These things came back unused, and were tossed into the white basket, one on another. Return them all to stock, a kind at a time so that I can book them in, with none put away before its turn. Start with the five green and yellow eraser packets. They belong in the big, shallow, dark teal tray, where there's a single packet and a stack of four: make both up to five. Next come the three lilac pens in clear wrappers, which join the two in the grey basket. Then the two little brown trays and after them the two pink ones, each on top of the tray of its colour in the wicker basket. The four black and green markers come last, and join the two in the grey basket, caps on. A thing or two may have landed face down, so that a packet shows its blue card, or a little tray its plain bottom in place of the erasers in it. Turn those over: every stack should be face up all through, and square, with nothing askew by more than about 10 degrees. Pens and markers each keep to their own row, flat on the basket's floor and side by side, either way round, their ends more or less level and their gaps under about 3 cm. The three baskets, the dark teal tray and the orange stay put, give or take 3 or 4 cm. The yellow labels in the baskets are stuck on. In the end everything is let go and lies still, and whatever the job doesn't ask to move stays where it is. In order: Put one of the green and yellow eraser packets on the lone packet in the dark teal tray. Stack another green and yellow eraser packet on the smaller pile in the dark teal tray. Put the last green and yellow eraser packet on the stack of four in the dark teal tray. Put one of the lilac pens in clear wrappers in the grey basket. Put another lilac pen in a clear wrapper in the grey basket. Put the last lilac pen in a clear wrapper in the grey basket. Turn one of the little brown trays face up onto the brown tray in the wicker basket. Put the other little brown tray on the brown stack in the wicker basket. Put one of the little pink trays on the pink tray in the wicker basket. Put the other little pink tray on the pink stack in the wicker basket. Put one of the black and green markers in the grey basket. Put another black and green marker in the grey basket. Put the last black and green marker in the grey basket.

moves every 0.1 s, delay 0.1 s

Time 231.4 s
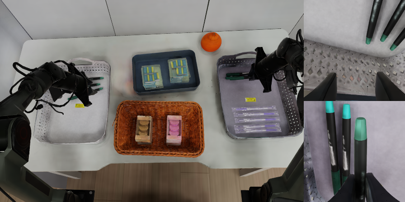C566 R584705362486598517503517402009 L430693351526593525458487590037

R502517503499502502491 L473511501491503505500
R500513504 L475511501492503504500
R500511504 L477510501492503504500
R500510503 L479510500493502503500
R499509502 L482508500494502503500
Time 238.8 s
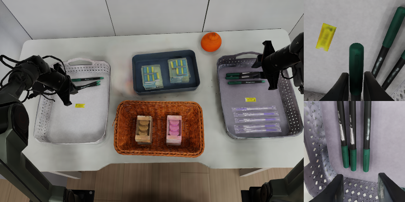C566 R581690360479594526499527404032 L414697351517597517465490593014

R466486501517500504500 L523478507518501498490
R470487501516501502500 L528484507516503498490
R471487500516501501500 L533488507515504498490
R468486499517501501500 L539488506516505498490
R467485499516501500500 L542488507515505499490
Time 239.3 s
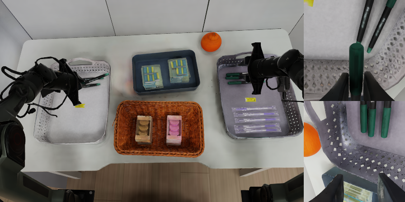C566 R567683359475584547498548412032 L426688353521590539468468589014

R467485499516501499500 L542489507515505500490
R468485498516501498500 L541489507515504500490
R477489499512501499500 L529492506512503500490
R477489498512501498500 L529492506511502501490
R473487497513500497500 L532492506511503502490
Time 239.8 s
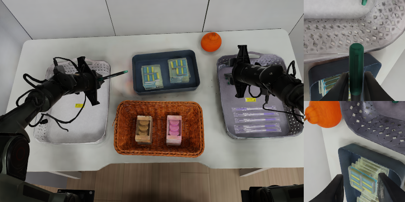C566 R554677359474573563498565424032 L443684355526581553475453585014

R468485496514500496500 L538491506513504502490
R476488497511501496500 L528493505510502501490
R477489496510502496500 L528493505510502502490
R475488495511502495500 L531492505511501502490
R469485494512502494500 L537491505512502503490
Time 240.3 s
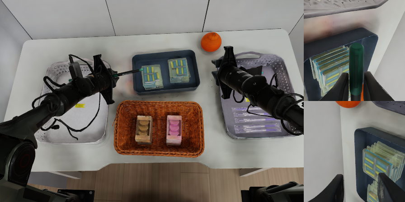C566 R541671358477563574501576435032 L457681357528573562481441578014

R477488495510502495500 L527495504509501503490
R480489495508503495500 L527497505508500504490
R480490494507504495500 L530497505508499504490
R476488494507504494500 L536495506509500505490
R482491496506503495500 L526496507508499504490
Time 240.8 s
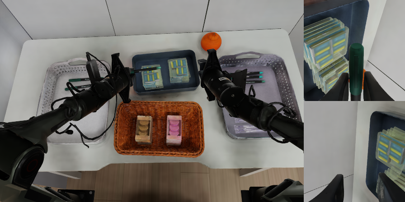C566 R530666355481554582505584446032 L473677358530565570485431570014

R488495498504503495500 L526496507508498505490
R493499498502503496500 L529495507509497505490
R493500498502503496500 L535494507510497505490
R495501499501502497500 L526496506507497504490
R498502500500501497500 L522497506506497504490
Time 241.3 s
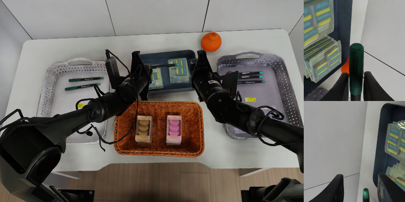C566 R524662354484550585506587450032 L488673359528557577488422562014

R500503500500501497500 L519498505506496504490
R501504500 L518498505506496504490
R501504500 L516499504505496503490
R501504500 L512500504504497503490
R501503500 L508501504503497503490
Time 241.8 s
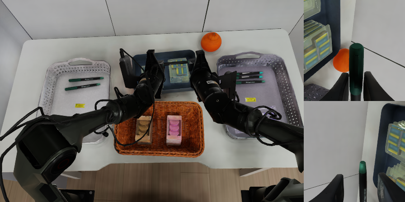C566 R523662354486550585507587450032 L497671360525551582489417555014

L504502503502497503490
L503503503502497503490
L503503503502497503490
L504502502502497503490
L505502502502497503490
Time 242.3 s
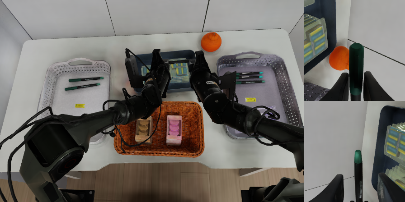C566 R524663354487550585508586450032 L501670361523549584488416553014

L503503502501498503490
L500504502501498503490
L497505502501498503490
L497505503501498503490
L497505502500498503490
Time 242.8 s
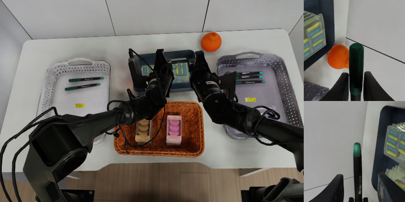C566 R524663354487550585508586450032 L503669361522549585488415552014

L497504502500498503490
L497503502
L498502501
hold
hold
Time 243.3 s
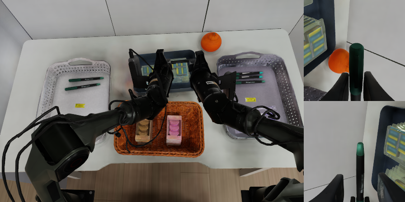C566 R524663354487550585508586450032 L502670361520549585490415551014

hold
hold
R499501502
R498502503
R496505508
R494506513
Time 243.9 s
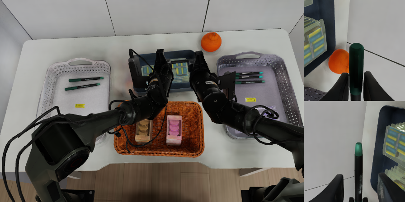C566 R523664355487551585508586450032 L502670361520549585490415551014

R493507516
R494506516
R496505514
R497504512
R497504510
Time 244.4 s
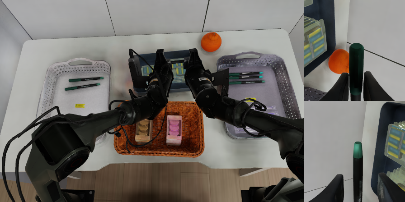C566 R521667359487551585508586450032 L502670361520549585490415551014

R497504509
R497503509
R498502507
R499502507500499501500
R499502507
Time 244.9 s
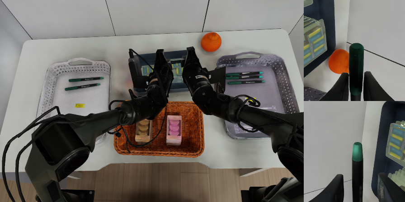C566 R519669362487551585508586450032 L502670361520549585490415551014

R499501506
R500500504
R500499502
R501499502
R501499502
R501499502
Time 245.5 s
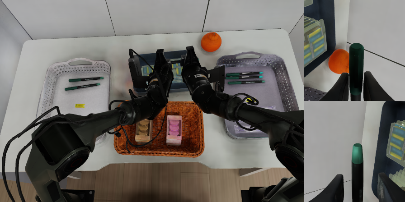C566 R519670363487551585508586450032 L502670361520549585490415551014

R500499502
hold
R500499500500499501473
R500500500500500500473
R500500500500500500487
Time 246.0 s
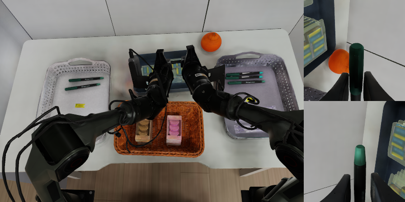C566 R518669364486551585508586450014 L502670361520549585490415551014

hold
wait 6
L500500500500500500520
L500500500500501500520
L500500500500500500514
hold
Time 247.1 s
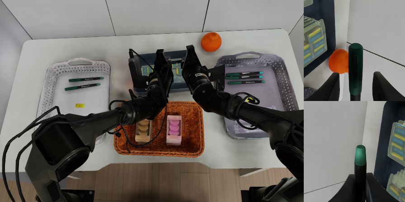C566 R519670364486551585508586450009 L502670361520549585490415552032

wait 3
R506499500 L497499497
R511499500 L494497493
R525500500499500501500 L483497488499501500500
R535500500498499501500 L473496485498502499500
R540505498494497502500 L464500490496503499500
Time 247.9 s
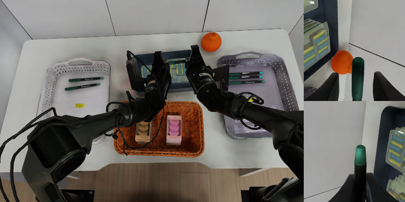C566 R524670364487551585507586449009 L499670359520550584490415553032

R539511497491496503500 L460506496494504499500
R536515495489496504500 L459510500493504499500
R535517493487497504500 L460512501492504499500
R536518492486498504500 L460513501491503499500
R538518492485498504500 L460514501491503499500
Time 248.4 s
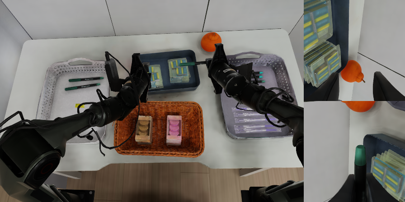C566 R541675364483561577504579438009 L483673358524557579491421560032

R527513493489498503500 L471510499493502499500
R526510494489499503500 L470510499493501499500
R529509495488500504500 L467511499491501500500
R535512495485501505500 L460514500490501499500
R526511495489500502500 L469510499492501500500
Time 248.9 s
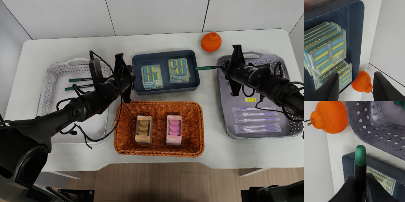C566 R555681362481573565500567425009 L470678359526565571492428569032

R525513494488500502500 L470511498492500499500
R528514494486500502500 L467512498491500500500
R534516494483500502500 L461514498488500500500
R525512494487500501500 L470510498491499500500
R523514493487500501500 L470510498490498500500
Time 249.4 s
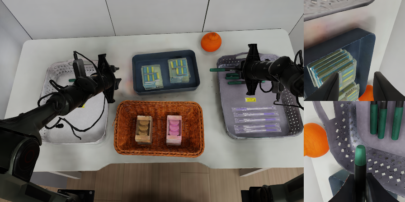C566 R568686362480583552497553415009 L455683359526573563490437577032

R524516493485500501500 L467512500489499501500
R529518493483500501500 L461515501487498500500
R522513493486500500500 L469513500490498500500
R518515492486499500500 L469514499489498500500
R517518493485499500500 L467514500488499501500
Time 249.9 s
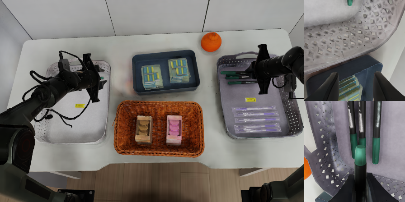C566 R577691361480590537496537407009 L442687360524581553488448585032

R520522492483499499500 L461516500486499501500
R515517492486499499500 L469513498489498501500
R513518492486499499500 L469513498489498501500
R513520493485499499500 L466515498487498502500
R515523493483498498500 L460516499485498503500
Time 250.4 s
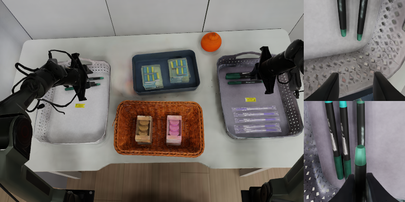C566 R583699360480596521498521402009 L430691361522588541487461591032

R512518492487499499500 L468513497489498502500
R510517492489499499500 L470512496489498502500
R508516493491500499500 L471512497489498502500
R508517494492500499500 L472511498489498503500
R507515493493500499500 L474510496490498503500
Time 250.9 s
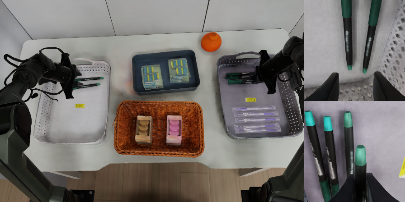C566 R587706359482598508501508400009 L417696361519594528487474596032

R506512493494500499500 L479508496492498502500
R504511494495500499500 L483507496493499501500
R503511495496500499500 L486506496494499501500
R503510495497501500500 L488506496495498501500
R503510496 L489505496496498501500
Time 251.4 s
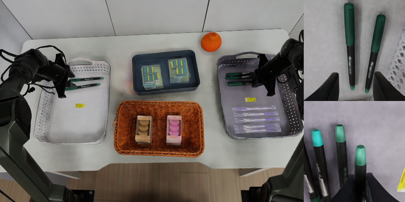C566 R588711358483598503501503400009 L410698361516597520488482598032

R503510497 L489505496496498501500
R502508497 L492504497496498500500
R502508497 L494503497497499500500
R501508496 L497502496
R501507495 L497502496
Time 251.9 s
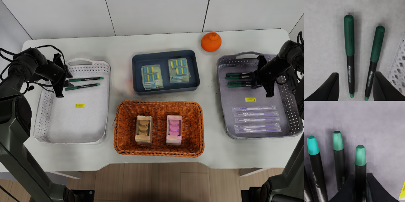C566 R588714358483598502501503400009 L407699362514597518487483598032

R501505495 L497502496
R501504495 L497502496
R501503494 L498501497
R501503494 L499501498
R500503495
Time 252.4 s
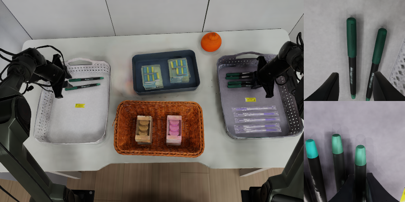C566 R589715358483598502500503400009 L407700361514597517487485598032

R500502497
hold
hold
hold
R500500500499500499507 L500503501500500500505
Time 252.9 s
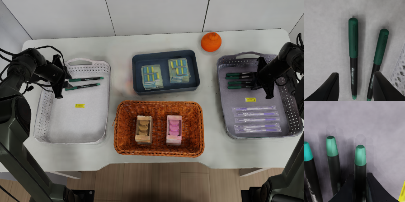C566 R589716357483598502500502400009 L407700361514598517487485598032

R500500500499500499507 L500506501500499500505
R500497500500499500505 L501515503
R500494500 L502521504
R500486500 L502526505
R500478500 L502526505
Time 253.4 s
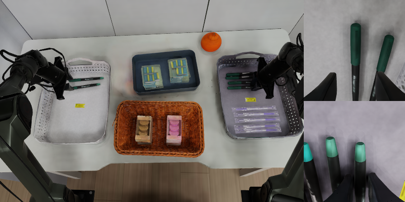C566 R589716357483599501500501400015 L407703361514598515486487598037

R501466501 L502524503
R503457503502500499500 L503520502
R505451503503501498500 L504514502
R506452502504501498500 L504510502
R505464501503500498500 L504506501
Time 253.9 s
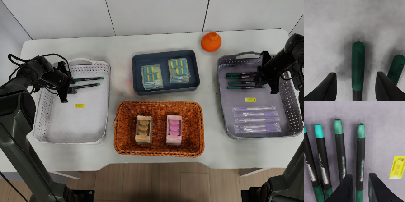C566 R589704357483598502500502400015 L406713361513598515485487598037

R504472500 L504504501
R503477500502500499500 L504502501
R502482500 L504502501
R502486501 L504501501
R502490501 L504501501
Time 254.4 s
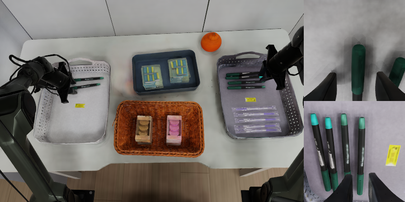C566 R590696357484599504500504400015 L406713361513598516485486598037

R502491501 L503501500
R502491501 L503501500
R502492501
R501493502 L502501500500500500471
R501496501 L501500500500500500471
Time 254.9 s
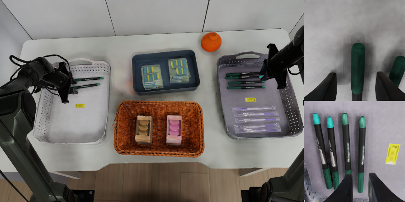C566 R590694357484599505500505400015 L407714362514598516485486598030

R501498500 L501500500500500500484
L499500500500500500494
L499500500500500500494
L499500500500500500494
L499495500
L499491500
L499486500
L499482500
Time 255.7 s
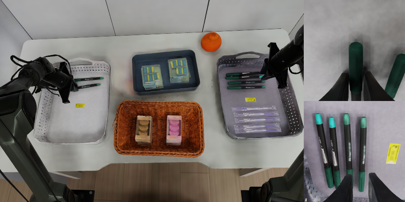C566 R590693358484599505500505400015 L407714362514598516485486598014

L499480501
L498480502
L498481502
L498485502
L497486502
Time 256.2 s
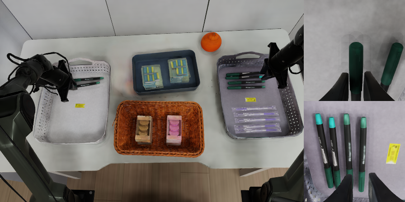C566 R590693358484599505500505400015 L408710361515598516485486598014

L497485502
L497484502
L497486502
L497488502
L497491502
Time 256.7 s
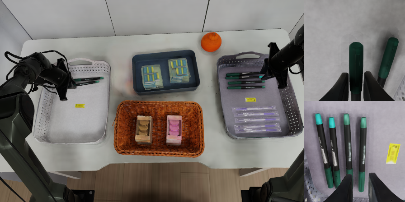C566 R590693358484599505500505400015 L408707361515598516485486598014

L497491502
L497491502
L497491502
L498493502
L498496501
hold
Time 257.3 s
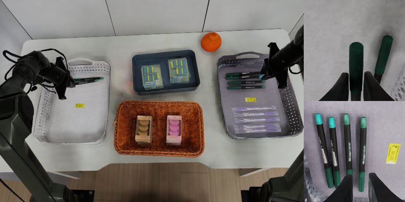C566 R590693358484599505500505400015 L407705362514598517485485598014

hold
hold
R495498500502500501518 L501495501503499500490
R491497500505500503518 L502489501505499499490
R479492500511501506508 L507478500510498499490
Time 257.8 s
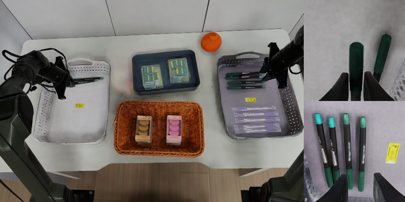C566 R590693357484599505500505400028 L407704362514597517485485598014

R469489502517501509500 L512470501516497498490
R462486504521501509500 L522468502519498498490
R460484505522502508500 L530470503520500498490
R467487505518501506500 L529478503516501498490
R468487505517501505500 L533484503514502498490
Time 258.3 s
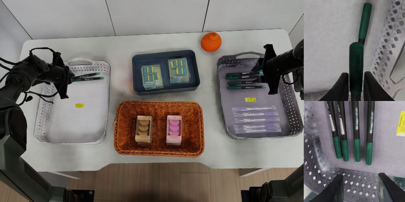C566 R579688356475593526497526404032 L414691361515592537483465592014

R468487504517501504500 L537488502514502499490
R467487503517502504500 L540489501514503499490
R465485503518502503500 L542489501513504500490
R464484503518502501500 L542490501513504500490
R464484503518502500500 L543490501513504500490
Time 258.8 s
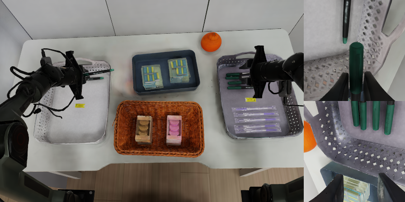C566 R566682356471584546493547412032 L429686362518583552486449585014

R463483502518502499500 L543491500512504501490
R463482502518502499500 L542491500512503501490
R462481501517502498500 L541491500512503501490
R462481501516502497500 L540491499511503502490
R462481500515503496500 L540491499511502502490
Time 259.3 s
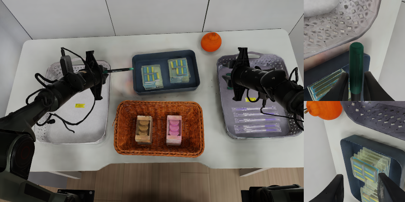C566 R550674355472570565493567426032 L448682362522574564492436577014

R462481499515503496500 L540490499511502502490
R475487499510503497500 L526494500508500502490
R477488498508504497500 L526494500507500503490
R475487497508504496500 L529495499507500504490
R470486496508504495500 L537495498509501504490
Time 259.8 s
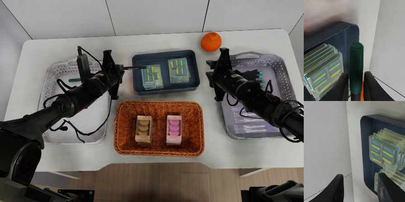C566 R536668355475559577495578438032 L463677361524565572496427568014

R476488497506504496500 L540495499509500504490
R483491499505503496500 L540494501510500504490
R488495500503503497500 L539493501510499504490
R493499500501502497500 L539494501509498503490
R496501501 L539494500509497504490
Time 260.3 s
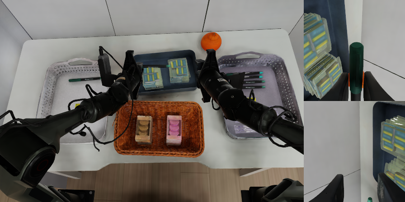C566 R527662353480554582496583444032 L480673361524556579499418558014

R499503501 L537495500508497504490
R499504501 L524498500506497504490
R499504501 L519499500505497504490
R499504501 L516500500504496503490
R499502501 L517500500504496503490
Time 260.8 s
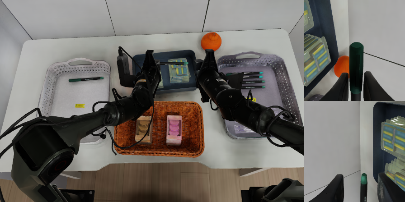C566 R527663353481554582497583444032 L494669361521548585500413549014

L515501499503497503490
L512502499503497503490
L509503499502498503490
L506504500502498503490
L505504500502498503490
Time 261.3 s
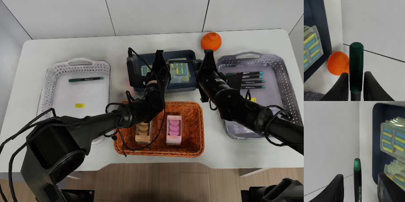C566 R527663354482554582497583444032 L500667360519545587499411546014

L505504499502498503490
L506504499501498503490
L506504499501498503490
L503505499501498503490
L500506499501498504490
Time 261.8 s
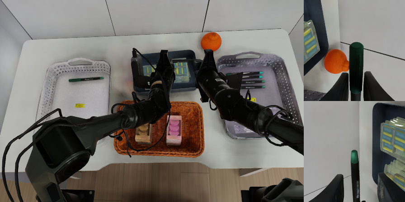C566 R527663354482554582497583444032 L503667360518543588498410544014

L499506500500498504490
L499506500500499503490
L499506500
L498507499
L499506499
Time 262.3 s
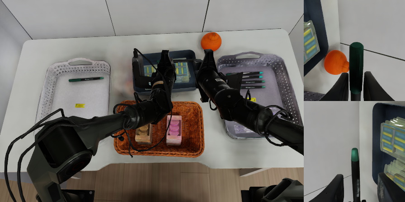C566 R527663354482554582497583444032 L504667360517543589499410544014

L499504499
L499502499
L499501500
hold
hold
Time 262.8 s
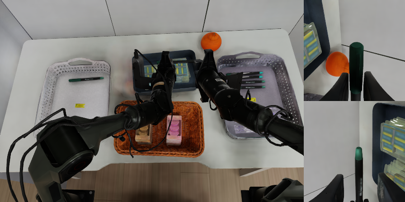C566 R527663354482554582497583444032 L503668360516543589500410544014

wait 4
R498501502
R497502503
R494505507
R492507511
R490508514
R490507513
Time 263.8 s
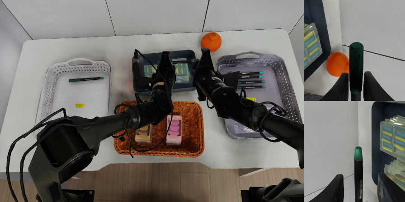C566 R525665356482555581497582444032 L503668360516543589500410544014

R492506511
R494504509
R495503508
R495503508
R495503508
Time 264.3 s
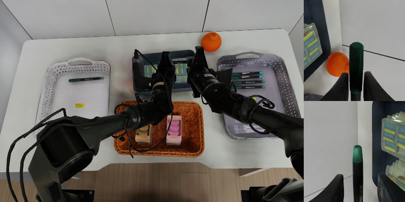C566 R522668360482555581497582443032 L503668360516543589500410544014

R497502505
R497501505
R497501505
R498500504
R499500502
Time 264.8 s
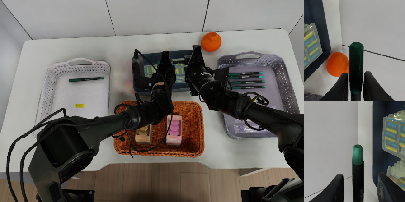C566 R520669362482555581497582443032 L503668360516543589500410544014

hold
hold
hold
hold
hold
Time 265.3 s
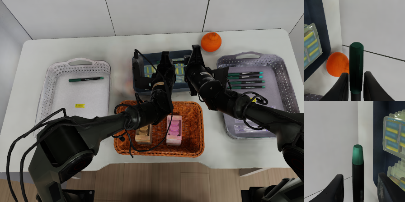C566 R520669362482555582497583444032 L503668360516543589500410544014

hold
R500500500501500500473
R500500500500500500473
R500500500500500500487
hold
